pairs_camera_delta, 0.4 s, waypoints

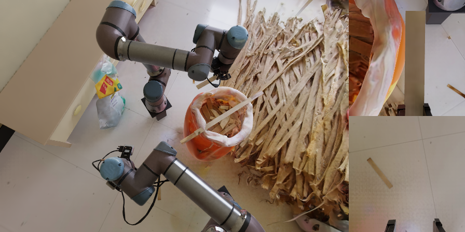R -208 255 882, 0 26 97, -81 -56 15, 46. L 227 -214 942, -1 25 97, -51 -83 21, 23. Camera 1490, 0 -26 -97

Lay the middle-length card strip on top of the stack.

R: position x=+0 y=+0 z=+0 grip=+1 | L: position x=+38 y=+134 z=-23 rotation rx=-3.9 ry=-3.9 rz=-0.1 grip=-23
